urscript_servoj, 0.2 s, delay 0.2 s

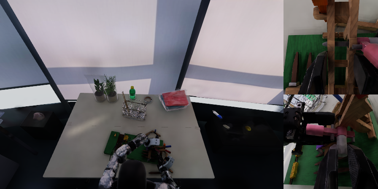R joints 23 -60 29 -38 88 -24 -16, 241 -161 75, 92 20 -35, -12 -69 -71, 13. L joints -84 0 -79 58 -45 15 -53, 296 -155 64, -12 -70 -70, -98 18 -1, 32. Camera -104 -17 1073, 69 -1 -73, 2 -100 3
servoj([0.3930, -1.0445, 0.5119, -0.6642, 1.5351, -0.4156, -0.2737]) # right
rq_move(215) # right
servoj([-1.4578, -0.0038, -1.3769, 1.0179, -0.7878, 0.2675, -0.9195]) # left
rq_move(157) # left

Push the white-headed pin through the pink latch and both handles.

servoj([0.3932, -1.0442, 0.5125, -0.6627, 1.5355, -0.4163, -0.2732]) # right
rq_move(174) # right
servoj([-1.4578, -0.0039, -1.3769, 1.0183, -0.7871, 0.2667, -0.9199]) # left
rq_move(255) # left
